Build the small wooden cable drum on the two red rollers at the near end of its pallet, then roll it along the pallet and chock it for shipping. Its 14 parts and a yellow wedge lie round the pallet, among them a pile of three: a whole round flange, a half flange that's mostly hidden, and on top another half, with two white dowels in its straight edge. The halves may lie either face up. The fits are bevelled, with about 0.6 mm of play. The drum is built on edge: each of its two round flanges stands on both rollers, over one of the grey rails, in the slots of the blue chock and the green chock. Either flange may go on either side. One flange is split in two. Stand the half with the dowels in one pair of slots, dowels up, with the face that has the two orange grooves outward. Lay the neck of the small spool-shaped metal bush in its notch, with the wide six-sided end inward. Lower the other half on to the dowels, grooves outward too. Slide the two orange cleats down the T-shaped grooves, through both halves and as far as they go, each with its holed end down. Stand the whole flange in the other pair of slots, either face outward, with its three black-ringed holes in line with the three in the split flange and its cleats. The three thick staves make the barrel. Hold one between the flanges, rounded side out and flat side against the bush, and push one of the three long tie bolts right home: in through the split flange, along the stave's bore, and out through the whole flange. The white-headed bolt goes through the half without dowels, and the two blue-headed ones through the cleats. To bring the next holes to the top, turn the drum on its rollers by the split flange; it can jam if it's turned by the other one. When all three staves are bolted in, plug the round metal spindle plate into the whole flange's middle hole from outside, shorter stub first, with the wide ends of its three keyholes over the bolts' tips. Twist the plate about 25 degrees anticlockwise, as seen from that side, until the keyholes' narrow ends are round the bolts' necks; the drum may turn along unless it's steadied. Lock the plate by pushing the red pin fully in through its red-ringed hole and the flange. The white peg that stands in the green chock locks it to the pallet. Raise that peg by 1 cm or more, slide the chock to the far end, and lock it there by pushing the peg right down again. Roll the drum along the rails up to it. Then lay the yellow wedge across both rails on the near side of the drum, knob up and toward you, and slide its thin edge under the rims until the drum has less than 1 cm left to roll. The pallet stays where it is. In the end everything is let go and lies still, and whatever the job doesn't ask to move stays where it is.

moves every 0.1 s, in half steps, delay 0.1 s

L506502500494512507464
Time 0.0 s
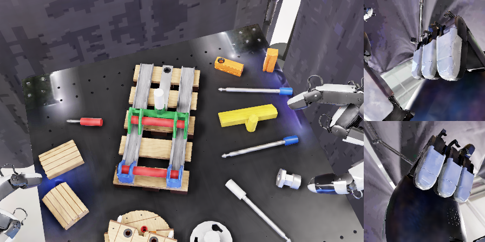C561 R546631316401508485517527405094 L455639291586517548453491588094

L510502501490524514464
L510502503486532519474
L505500505487530523490
L507502504487530525500
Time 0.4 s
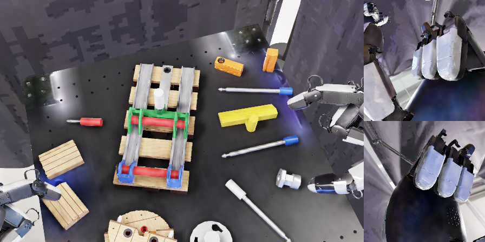C561 R546631316401508485517527405094 L459641290591529529471497596061

L510502501487530523500
L512504501489528524500
L512506503491526526500
L516506500490526528500
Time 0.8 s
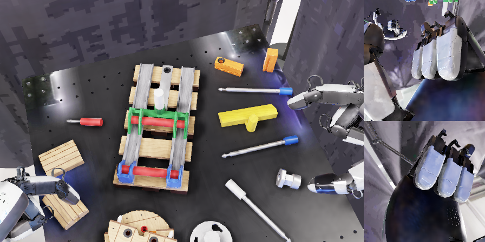C561 R546631316401508485517527405094 L464643290590543507491503600061

L519506499491526531500
L519506499493524531500
L521508500497522532500
L521510500499520535500
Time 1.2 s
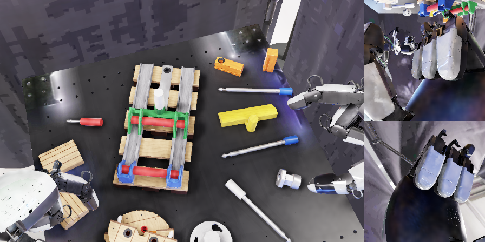C561 R546631316401508485517527405094 L468645289579560489507509599061

L523508500501518535500
L523508500504516538500
L523508500506514537500
L523508498507514535500
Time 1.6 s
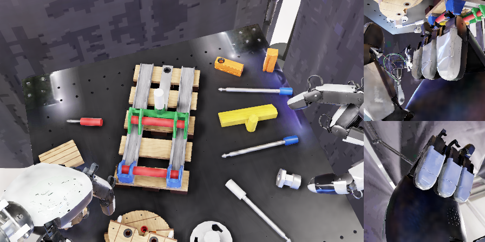C561 R546631316401508485517527405094 L473647288560578482515511598061

L523508498509514536500
L523508498511514536500
L526506497511512534500
L525508499515512535500
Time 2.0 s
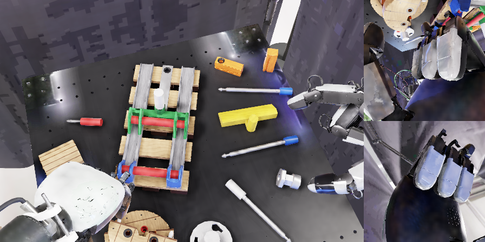C561 R546631316401508485517527405094 L477649287539590482520511597061

L523508500518514538500
L521508500517514536500
L521508498513510528500
L518508497511508522500
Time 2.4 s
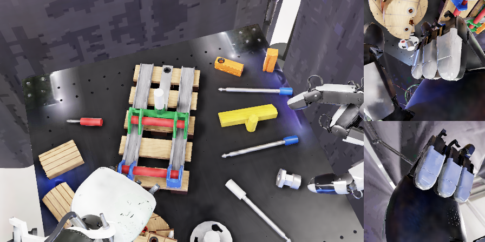C561 R546631316401508485517527405094 L481651287516598490525506597061

L516508496512508518500
L515508498512506518500
L515508498513508520500
L515506498510506515500
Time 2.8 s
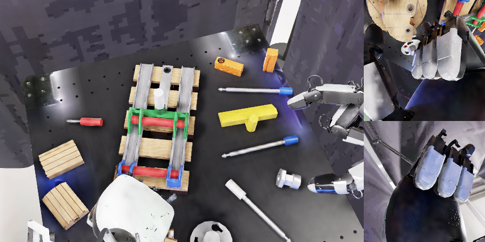C561 R546631316401508485517527405094 L483653287504600497528502596061

L511502499504504507500
hold
hold
L496500501
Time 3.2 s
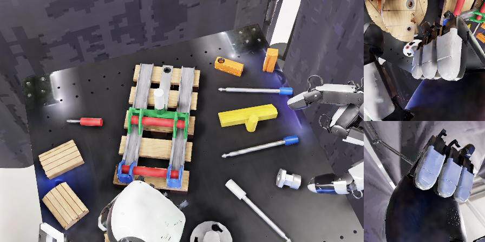C561 R546631316401508485517527405094 L485653286500600499530501595061

L498500501
L498498501
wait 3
L496516499
L494528498
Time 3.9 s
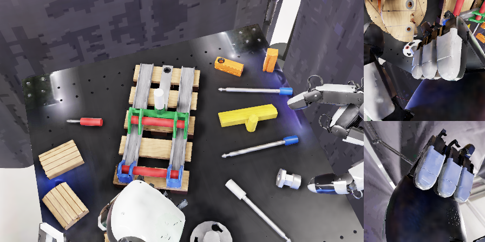C561 R546631316401508485517527405094 L485653286501600499530500595061

L492528498
L496524501
L498520501
L498520499
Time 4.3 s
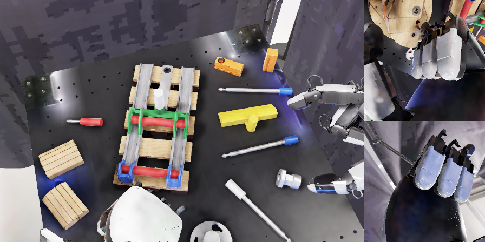C561 R546631316401508485517527405094 L484658286501600499530501595061

L498516499
L500516500500500500493
L499516502500498500493
L499516502499500502495
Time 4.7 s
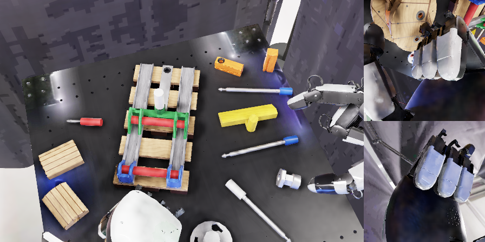C561 R546631316401508485517527405094 L483661286501600499529501596057

L500510500500500500460
L501506498500500500460
L501504498500502500460
L501504498500502500460
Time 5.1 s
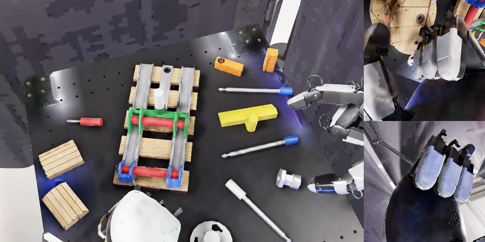C561 R546631316401508485517527405094 L483662286501600500529500596045

L499504498499500502460
L499504498
L501504496
L499504498
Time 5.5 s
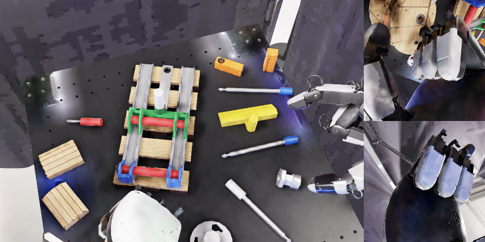C561 R546631316401508485517527405094 L483662286500600500529499596045

hold
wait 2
R484494504509488496460 L508480510494512492490
R467488507520474495460 L516458525490524485490
R458482511524468494460 L523444531490530476490
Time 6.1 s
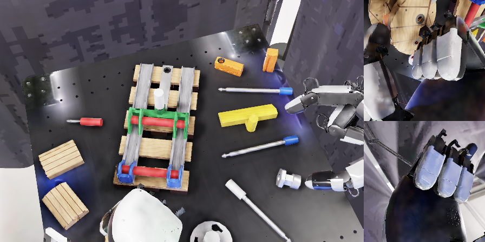C561 R543630317403511478525531408068 L486660287504600494538504592045

R459484514524468494467 L517436538497526474490
R458484511524468494478 L511442534502524471490
R459484512524468494489 L514446531503522468490
R458486511525468492500 L510450530508524471490
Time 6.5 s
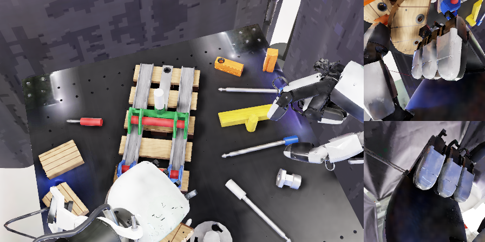C561 R535626319411519460545544422035 L490651292521597489555498583045

R458486511525468492500 L510452530510522470490
R458486511525470492500 L519454522504518462490
R458486511525470492500 L517458521509520467490
R457488513525468492500 L514460523513518468490
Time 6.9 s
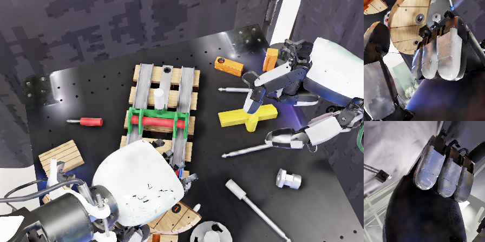C561 R527623320422531446561553441035 L493643297539592491565480574045

R457486513527468493500 L517462521515518467490
R455488512527468493500 L517462519515516467490
R454486510526468495500 L517462519517514467490
R454486510526468495500 L517462519520512466490
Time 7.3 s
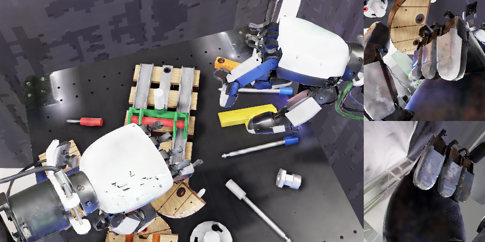C561 R520620323436543436574557465035 L495636301557582495565459563045

R452486509526468495500 L520464518520510466490
R452486509528468495500 L519466516520508466490
R450486509526466495500 L519466516520506466490
R451488505524468494500 L519468516522504467490
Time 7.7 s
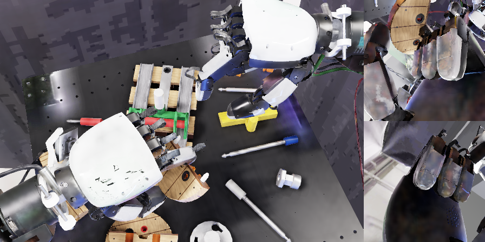C561 R512617325452556433581558491035 L498630304573568503556437553045

R452494501522472494500 L519468514522502467490
R468498495513482497500 L515480506512504478490
R478508488506492500500 L510490501505504491490
R488514484 L504496499
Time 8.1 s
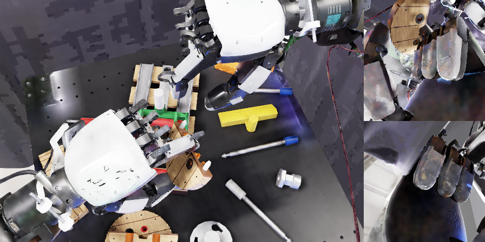C561 R505615324462564433582557507035 L500627306582556508547425547045

R493516488 L502494499
R493514488 L502494499
R494510490 L502494501
R494510490 L500496500
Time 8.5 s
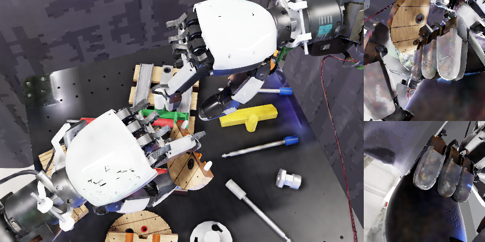C561 R504618322462564434582556508035 L500626306583556508547425547045

R494512490 L500496500
R496510493
R497506495
hold
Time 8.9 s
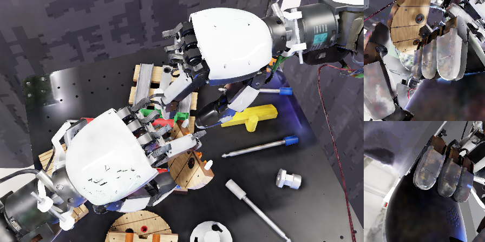C561 R503620320462564433582556508035 L500626306583556508547424546045

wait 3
R496508491500498500500
R494516486
R492520483
R492516485
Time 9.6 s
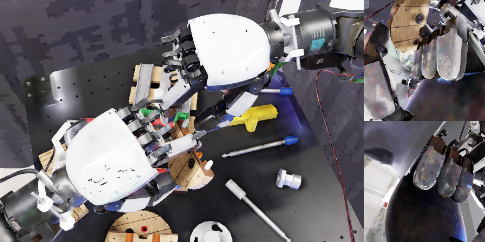C561 R502622319463565434582556508035 L500626306583556508547424546045

R494510490
R494508490
R494508490
R494510486
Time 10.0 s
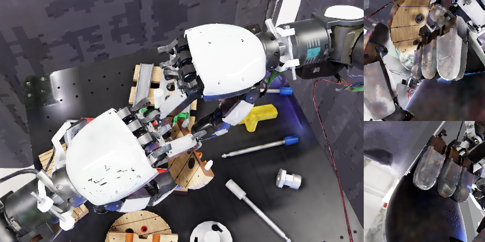C561 R501624317462565433582556508035 L500626306583556508547424546045

R493510488
R496508493
R499504498498500499467
R499500498498500499467
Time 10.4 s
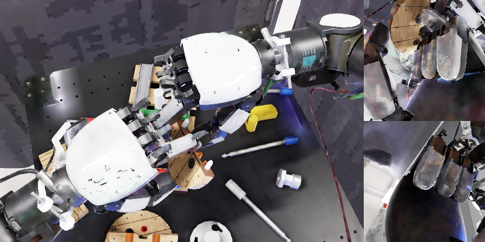C561 R501626316463564433582556508023 L500626306583556508547424546045

R500500500500500500479
R500498500499500502491
R498498499499500502492
R498498499500500500492
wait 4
R500512515508506488492 L500500500500500500522
R500522529517512478492 L500500500500500500522
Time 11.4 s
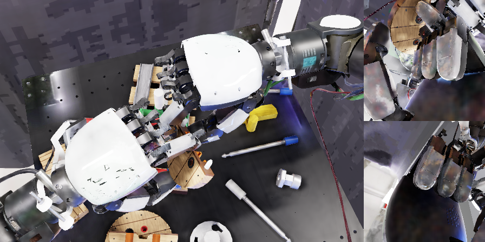C561 R501626316464565433584554508012 L500626307583556508547424546045

R501534542523516471492 L486488498500500500519
R504538545523518469492 L472474494501502498512
R502540546525520470492 L462466494502502499508
R500536539523518471492 L454470500504498501506
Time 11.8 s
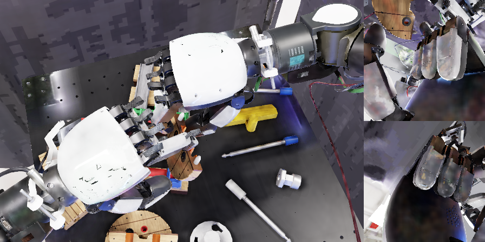C561 R500633323472581448593535504012 L497622305583555506546424546056

R497532534521514470492 L468484502501496502505
R498532537523514471492 L482494503501498502505
R496534536524514471492 L493498502499498502505
R497532532522514473492 L497500503500500500505
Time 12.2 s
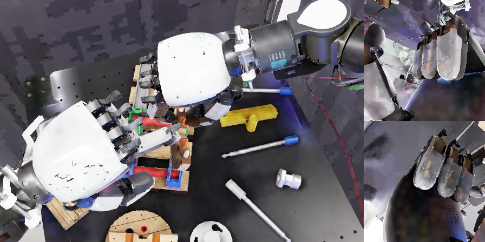C561 R501639330484591462599516497012 L493620305583555507547424545057

R496522522515508483492
R497518520514506485492
R497518518513506485492
R497516520513506485492
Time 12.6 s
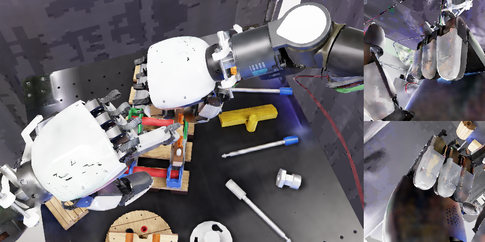C561 R501644334493595471600505491012 L493620306583556507547424546057

R496514515510504488492
R497508512508502494492
R500510508
R503514505
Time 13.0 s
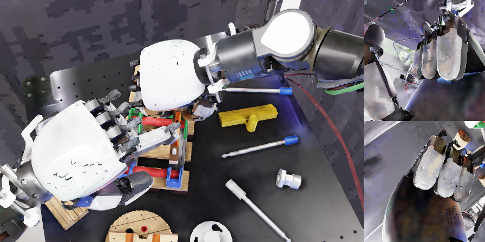C561 R500645336497597475599501490012 L493620306583556507547424546057

R503516503
R504520501
R501512502
R502506501
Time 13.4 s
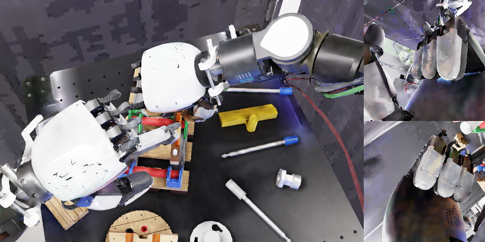C561 R500648336497597475599501490012 L493620306583556507547424546057

hold
hold
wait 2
R502508499499504496492
R503512497500506492492
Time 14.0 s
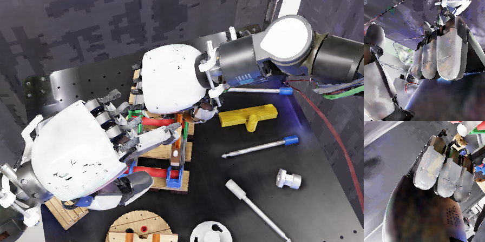C561 R501648336497597474599500488012 L493620306583556507547424546057

R502514501502504494492
R498516499
R500510500
R500512500
